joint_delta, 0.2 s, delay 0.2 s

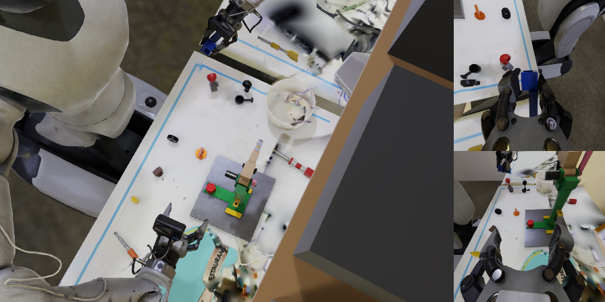R joints 6 -39 -52 -78 -52 -36 -58, 356 -159 154, -4 96 -26, 100 3 -4, 99. L joints -20 -18 69 -93 83 -44 51, 175 311 119, -31 -74 -60, -95 21 24, 33. Camera 508 -254 1199, -13 26 -96, 90 44 0

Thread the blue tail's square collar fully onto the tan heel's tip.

R500500500500500500500502 L553468475507323448502467
